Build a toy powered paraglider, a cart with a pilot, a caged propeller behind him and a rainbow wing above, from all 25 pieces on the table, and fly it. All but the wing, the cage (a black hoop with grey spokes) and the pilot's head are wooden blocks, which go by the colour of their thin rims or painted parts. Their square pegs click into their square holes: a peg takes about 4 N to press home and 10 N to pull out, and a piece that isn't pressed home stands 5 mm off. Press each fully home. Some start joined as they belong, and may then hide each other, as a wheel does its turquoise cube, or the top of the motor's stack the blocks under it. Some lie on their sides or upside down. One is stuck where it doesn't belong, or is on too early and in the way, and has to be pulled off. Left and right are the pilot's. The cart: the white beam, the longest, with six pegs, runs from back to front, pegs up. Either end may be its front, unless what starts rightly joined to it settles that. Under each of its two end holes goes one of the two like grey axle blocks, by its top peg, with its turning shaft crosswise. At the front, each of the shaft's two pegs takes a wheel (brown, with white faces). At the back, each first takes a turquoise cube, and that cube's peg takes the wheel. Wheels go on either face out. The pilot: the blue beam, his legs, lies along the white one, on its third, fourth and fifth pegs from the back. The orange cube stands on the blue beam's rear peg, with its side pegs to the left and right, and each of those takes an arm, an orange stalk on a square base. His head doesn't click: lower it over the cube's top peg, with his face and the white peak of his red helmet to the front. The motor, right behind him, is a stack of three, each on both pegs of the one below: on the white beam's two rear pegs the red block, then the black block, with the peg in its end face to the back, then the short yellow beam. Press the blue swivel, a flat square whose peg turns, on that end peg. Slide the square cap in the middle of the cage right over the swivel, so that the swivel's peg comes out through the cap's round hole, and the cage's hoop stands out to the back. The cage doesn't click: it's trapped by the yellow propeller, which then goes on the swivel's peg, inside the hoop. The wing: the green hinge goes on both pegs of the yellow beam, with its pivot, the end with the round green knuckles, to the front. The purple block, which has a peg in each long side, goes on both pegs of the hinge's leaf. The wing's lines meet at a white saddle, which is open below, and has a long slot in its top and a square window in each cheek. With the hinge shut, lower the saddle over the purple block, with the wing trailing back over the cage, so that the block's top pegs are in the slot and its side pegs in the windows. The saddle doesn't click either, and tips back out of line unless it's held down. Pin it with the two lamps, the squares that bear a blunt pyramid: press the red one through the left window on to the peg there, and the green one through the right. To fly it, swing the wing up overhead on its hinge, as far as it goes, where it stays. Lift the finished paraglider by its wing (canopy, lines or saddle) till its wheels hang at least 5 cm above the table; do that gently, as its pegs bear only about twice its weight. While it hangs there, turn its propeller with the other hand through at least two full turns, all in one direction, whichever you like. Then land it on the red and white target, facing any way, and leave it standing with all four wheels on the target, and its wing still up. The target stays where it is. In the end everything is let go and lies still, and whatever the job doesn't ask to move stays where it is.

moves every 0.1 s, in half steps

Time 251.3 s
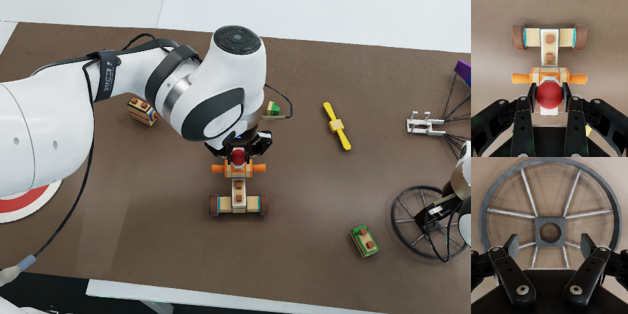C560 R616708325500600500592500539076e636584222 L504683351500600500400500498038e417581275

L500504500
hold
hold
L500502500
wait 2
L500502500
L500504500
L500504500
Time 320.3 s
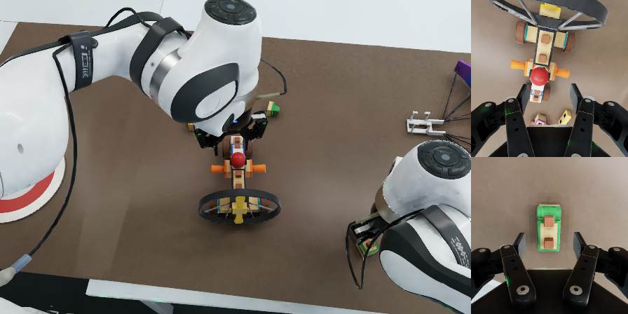C560 R576702313500600500594500535060e622582217 L499670351498600499403498477060e415579270

L470508557498460500511
L481510548498468500510
L478516559500466500511
L475522567502462500510
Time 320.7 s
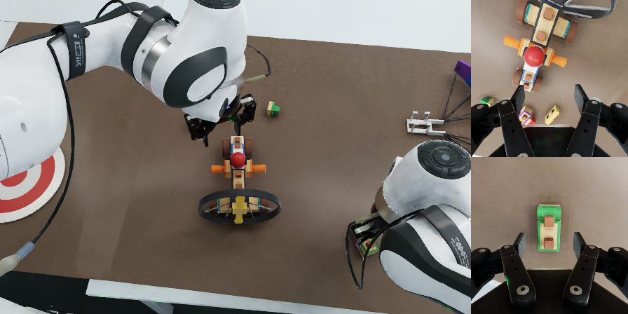C560 R576702313500600500594500535060e622582217 L494672358498600498409497460075e415580273

L482518556502468500510
L478522564502466498508
L477526571504462498507
L482520558504468500507
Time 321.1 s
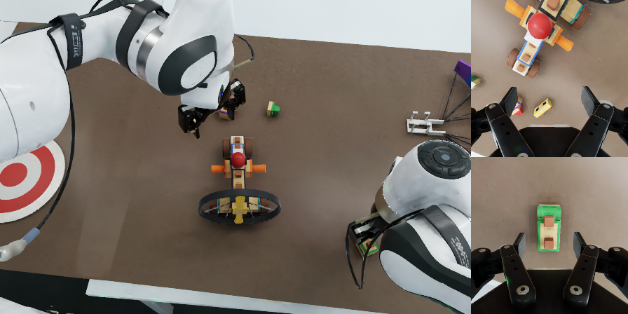C560 R576702313500600500594500535060e622582217 L489675367498600498418497443087e415581279

L480526564504466500500
L479530568504462500500
L484524558504468498500
L480532562504466498500
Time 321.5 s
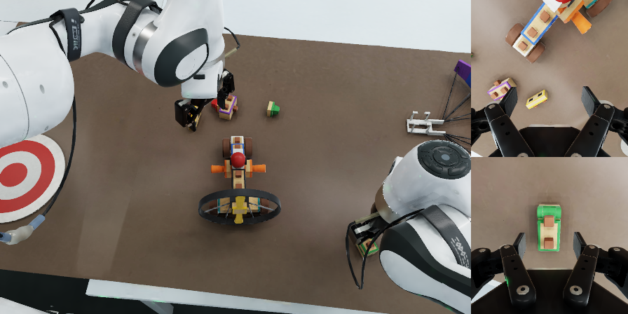C560 R576702313500600500594500535060e622582217 L485680376499600498429498430087e416582284

L477536569504462498500
L484528556504468500500
L482534562502466500500
L481540566504462500500
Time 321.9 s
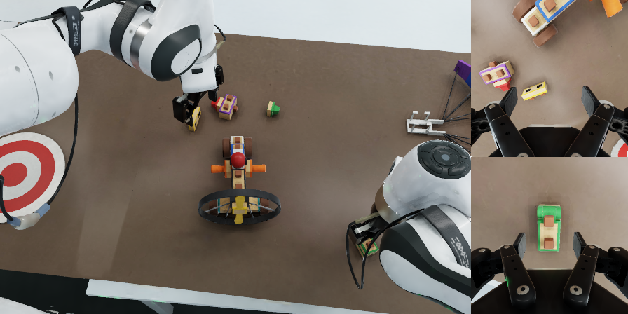C560 R576702313500600500594500535060e622582217 L481684383499600498441498419087e416584289

L486532556504468498500
L484542560504466498500
L484544558504464498500
L487538552504468500500
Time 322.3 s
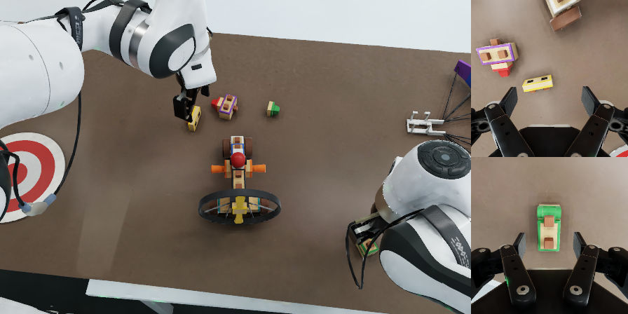C560 R576702313500600500594500535060e622582217 L478691392500600498459498409087e417587296

L488540545504472500500
L494538537504476500500
L495536533504478500500
L497532528504480500500
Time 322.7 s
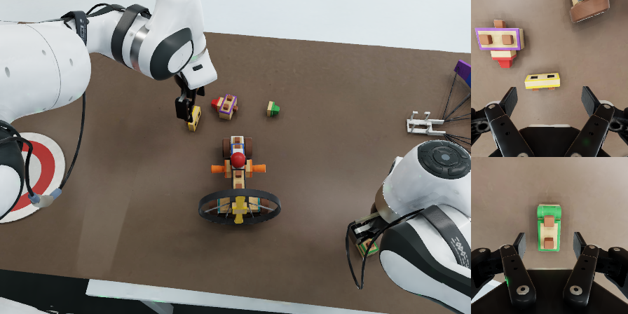C560 R576702313500600500594500535060e622582217 L476697396500600498470498405087e418589300

L498522522504486500500
L500518518504492500500
L501514514504496500500
L503514512
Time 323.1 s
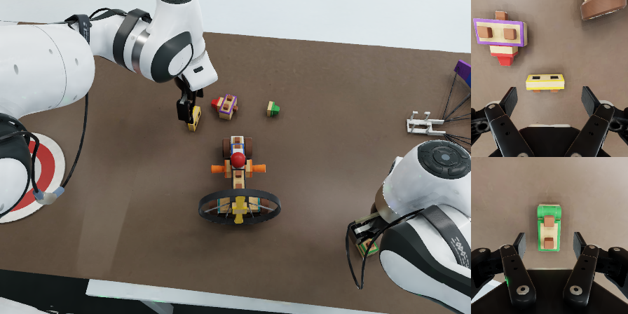C560 R576702313500600500594500535060e622582217 L475701398500600498475498403087e418591303

L503514510
L503516510
L503516508
L501510508
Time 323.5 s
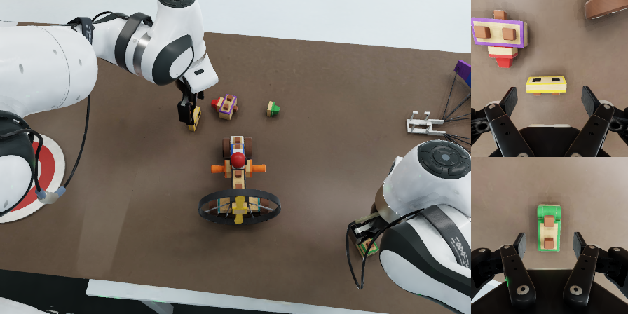C560 R576702313500600500594500535060e622582217 L475704398500600498476498403087e419592304

L501506508
L501500506
L501498506
L501498506
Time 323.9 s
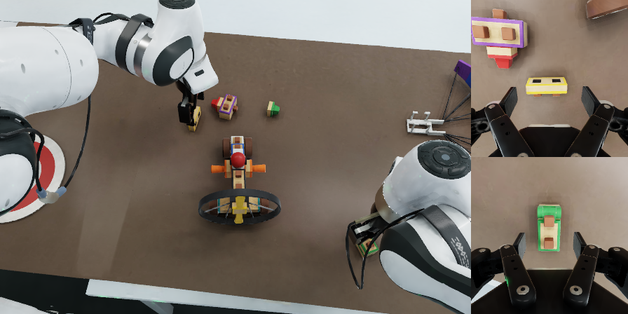C560 R576702313500600500594500535060e622582217 L475704398500600498476498403087e419592304

L501498506
hold
hold
hold
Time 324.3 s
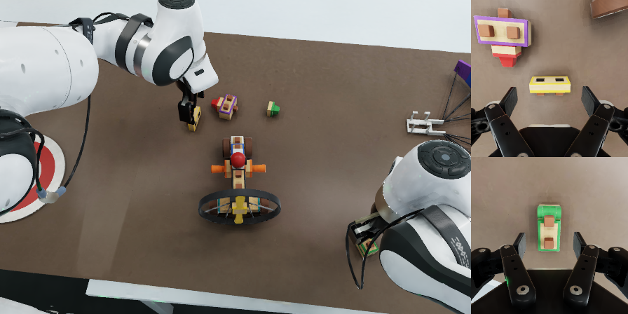C560 R576702313500600500594500535060e622582217 L475704400500600500476500403087e419592304

L500500496
L500500496
L498500496
L498498496
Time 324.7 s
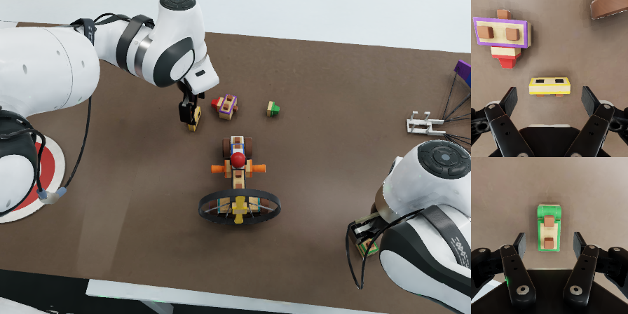C560 R576702313500600500594500535060e622582217 L476705399500600500476500403087e419592304

L498498498
L498496498
L498496498
L498496498
L500496498
L500496498
L500496498
L500496498
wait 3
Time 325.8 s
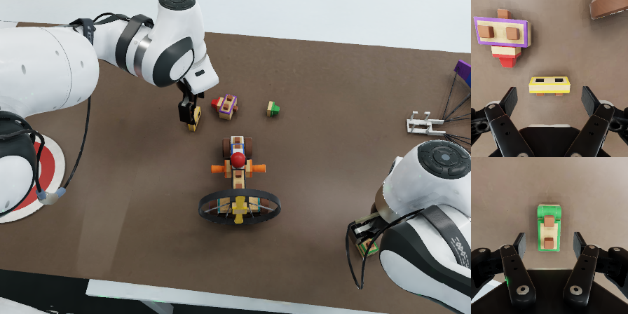C560 R576702313500600500594500535060e622582217 L475704399500600500476500403087e419592304

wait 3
R500514500 L500514498
R500530500 L500528498
R500542500 L500538500
R500550500 L502544504
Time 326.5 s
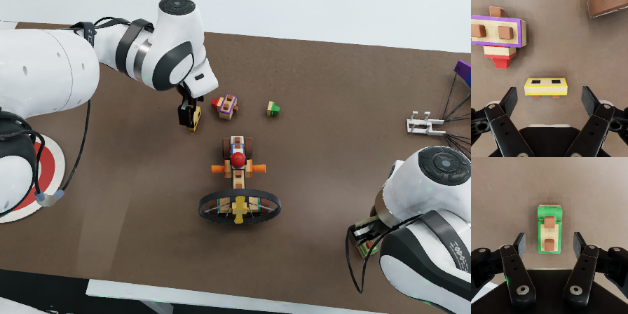C560 R576705312499600502594501535060e622581217 L475706398500600500476500403087e419592304

R500550504 L503544508
R501548506 L505544512
R499546508496502496500 L505540514
R501536508496502496500 L505532514
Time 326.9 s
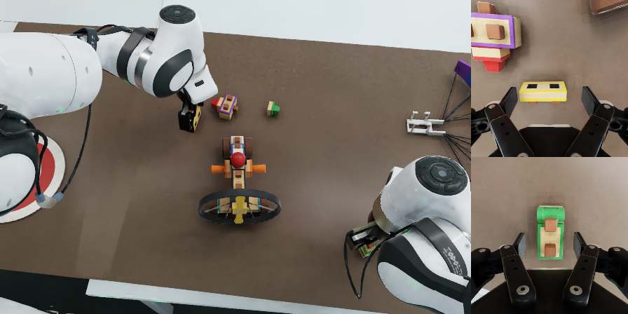C560 R576709312498600502594501535060e621581220 L475711397500600500476500403087e419592305

R501532508496502496500 L505530514
R501532508496502496500 L507530513
R501532508496502496500 L507532513
R501534508496502496500 L507532513
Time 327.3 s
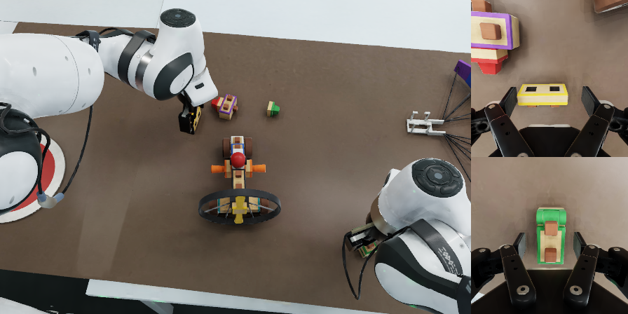C560 R576712312498600502594501535060e619580222 L475713397500600500476500403087e419593306

R503528508496502496500 L507526513
R503522508496502496500 L507520513
R503518506496502496500 L505516514
R503514508 L505514514
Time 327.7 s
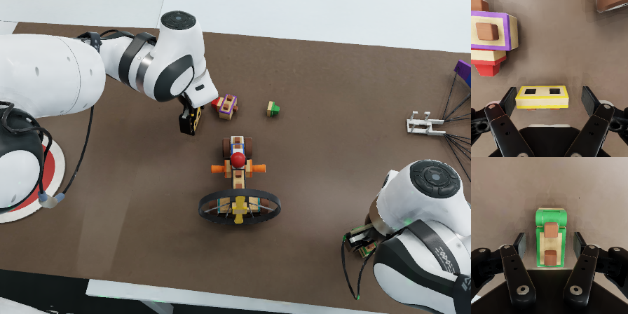C560 R576713312498600502594501535060e619579224 L475714397500600500476500403087e419593306

R501514508 L505514514
R501514508 L507512513
R501510508498502496460 L507510511500500500460
R501506508498502496460 L507504509500500500460
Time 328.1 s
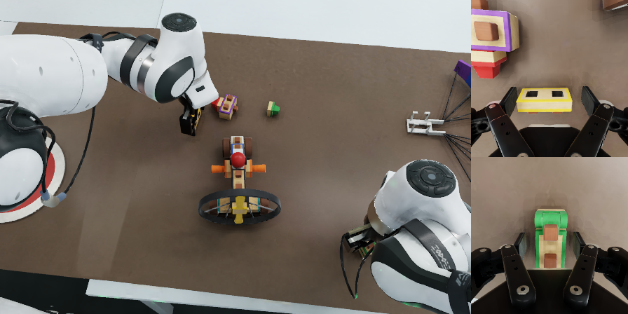C560 R576715312499600500594501535051e617579227 L475716398500600500476500403079e420594307

R501500508500500498460 L505500508500500500460
R503498506500500498460 L503498506500500500460
R504496502500500498468 L500498502500500500460
R504496500500500498468 L498500498500500500460
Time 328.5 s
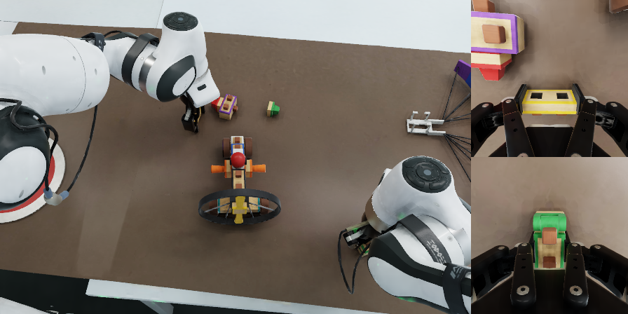C560 R575715313499600500594501534032e616578229 L476716399500600500476500403064e420595308

R504496498500500498468 L498498498500500500460
R506496497 L498498496
R506496497 L498498496
R506496497 L498498496
R504496498 L498498496
R504496498 L498498496
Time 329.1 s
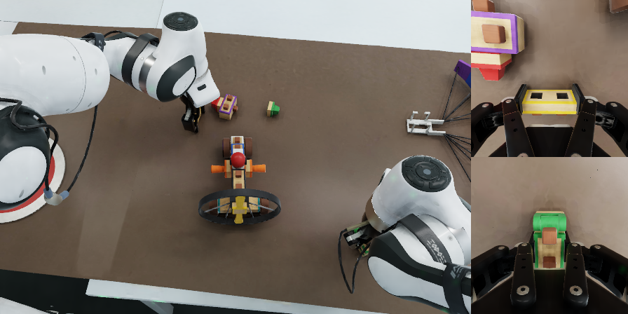C560 R576715313500600499594500534032e616578229 L476716399500600500476500403064e420595308

L498498496
L498498496
L498498496
L498498496
L498498496
L498498496
L498498496
L498498496
L498498496
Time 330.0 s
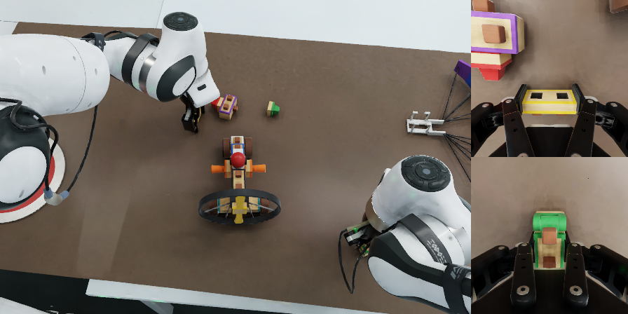C560 R576715313500600499594500534032e616578228 L476716399500600500476500403064e420595308

L498498496
hold
hold
hold
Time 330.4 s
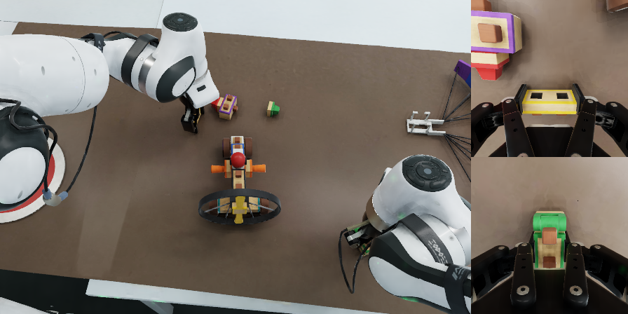C560 R576714313500600500594500534032e616578228 L475716399500600500476500403064e420595308

hold
R500504498
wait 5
L500474502
L500448502
L500426500496490504490
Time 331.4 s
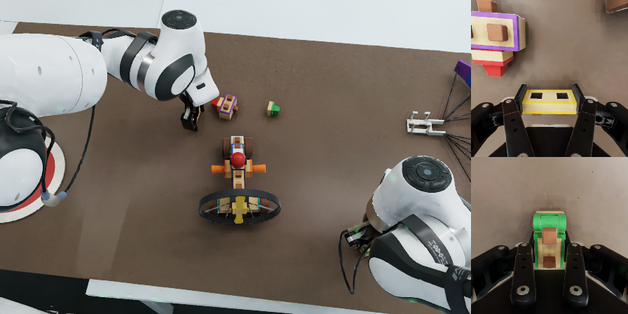C560 R576715313500600499594500534032e616578228 L475713399500600502476501403064e420594306

L500412496493482511490
L501422492492470517490
L505436489490464523490
L505454487493460527490
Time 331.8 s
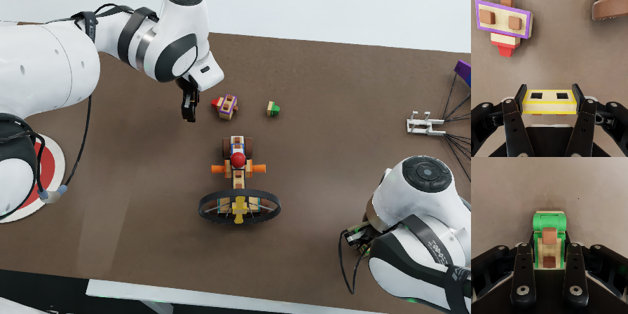C560 R576715313500600500594500534032e616578228 L474701397493600498491497400064e420591303

L505464487493458531490
L503470490495456531490
L503472490497456530490
L503478492499456530490
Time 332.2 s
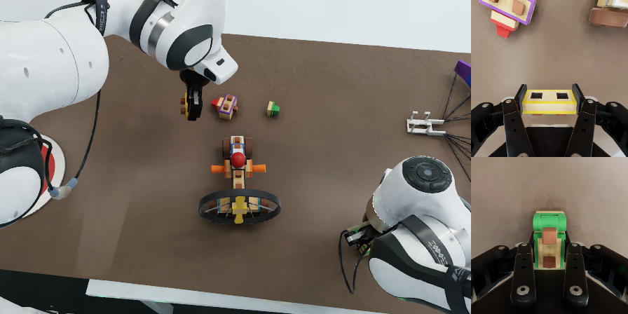C560 R576715313500600500594500534032e616578228 L473694393480598493515496401064e423592302

L503480490499454530490
L503480490501454530490
L503480488501454530490
L503480488503454528490
